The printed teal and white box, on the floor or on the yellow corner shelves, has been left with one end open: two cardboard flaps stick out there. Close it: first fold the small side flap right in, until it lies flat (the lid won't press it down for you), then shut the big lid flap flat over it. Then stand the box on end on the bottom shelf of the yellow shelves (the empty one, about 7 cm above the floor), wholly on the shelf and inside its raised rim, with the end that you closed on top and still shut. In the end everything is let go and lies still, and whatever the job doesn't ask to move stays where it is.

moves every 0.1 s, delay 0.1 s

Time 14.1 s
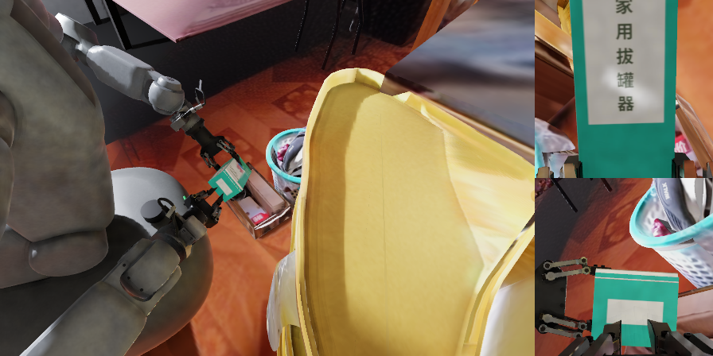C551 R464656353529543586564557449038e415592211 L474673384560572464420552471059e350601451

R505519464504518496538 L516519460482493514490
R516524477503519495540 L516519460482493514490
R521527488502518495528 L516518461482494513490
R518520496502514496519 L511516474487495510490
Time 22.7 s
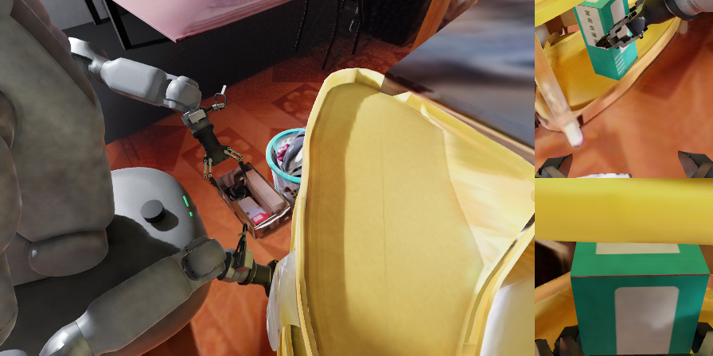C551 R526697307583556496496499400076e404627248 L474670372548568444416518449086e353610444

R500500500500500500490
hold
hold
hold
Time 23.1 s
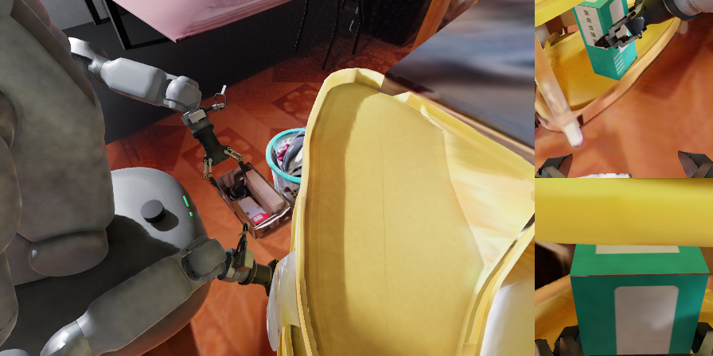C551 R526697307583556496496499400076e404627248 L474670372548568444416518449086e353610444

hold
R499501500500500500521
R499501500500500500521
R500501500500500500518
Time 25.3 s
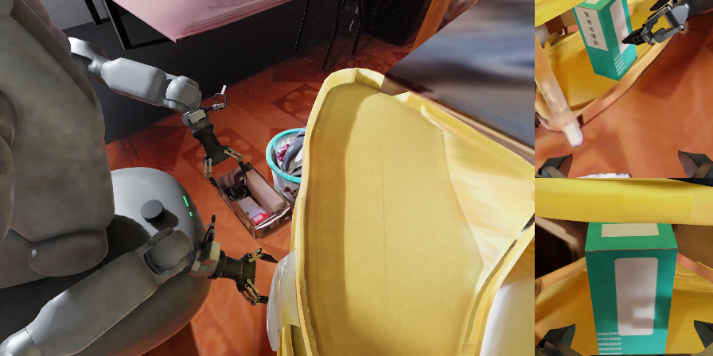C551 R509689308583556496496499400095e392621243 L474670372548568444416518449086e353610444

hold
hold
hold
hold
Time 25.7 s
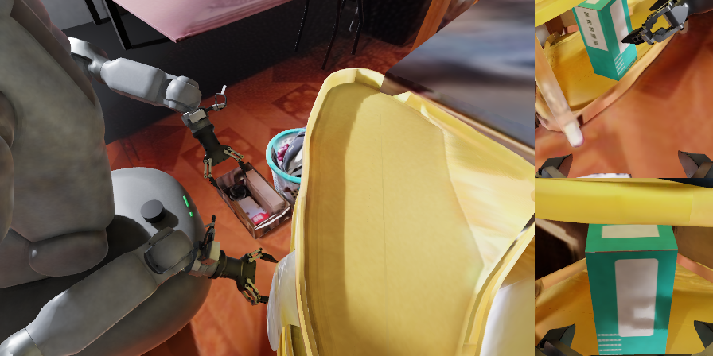C551 R509689308583556496496499400095e392621243 L474670372548568444416518449086e353610444

hold
hold
hold
hold
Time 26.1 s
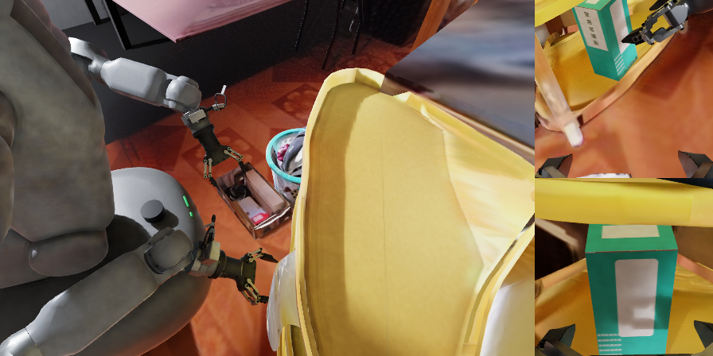C551 R509689308583556496496499400095e392621243 L474670372548568444416518449086e353610444

done
